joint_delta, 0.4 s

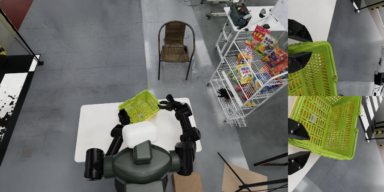R joints -38 -23 25 -45 -4 10 48, 618 -209 204, 50 59 -64, 76 -64 0, 26. L joints -8 5 -24 -87 32 23 47, 548 151 204, 78 24 -58, 30 -95 1, 23. Camera -165 -18 1638, 53 -3 -85, -6 -100 0

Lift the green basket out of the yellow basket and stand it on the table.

R503472492483495510520474 L467527430498564477566477
